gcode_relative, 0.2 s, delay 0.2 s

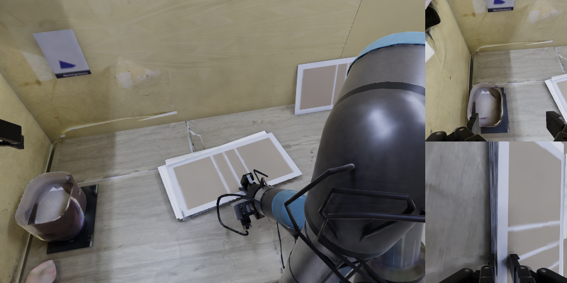R 422 -160 31, 63 12 -77, 76 14 64, 23. L 379 327 429, 48 -3 -87, -4 -100 1, 88. Camera 3 6 787, 65 -11 -75, -20 -98 -3

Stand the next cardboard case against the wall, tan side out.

T1 G91 G1 X-0.9 Y-0.1 Z8.3 A0.0 B0.0 C0.0 S0.0
